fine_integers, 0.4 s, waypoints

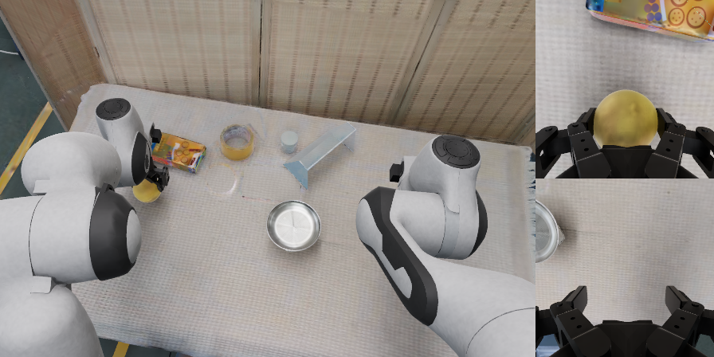R 406 -256 244, 0 0 -100, -5 -100 0, 85. L 574 342 62, 1 1 -100, -5 -100 -1, 63. Camera 27 -3 1116, 49 2 -87, 8 -100 2
40572,-25642,24435,-31359,735,40,8481,57354,34228,6195,-31348,798,-88,6315

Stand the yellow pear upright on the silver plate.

40547,-25635,24473,-31361,727,38,8498,57259,34192,7397,-31384,802,-20,2328
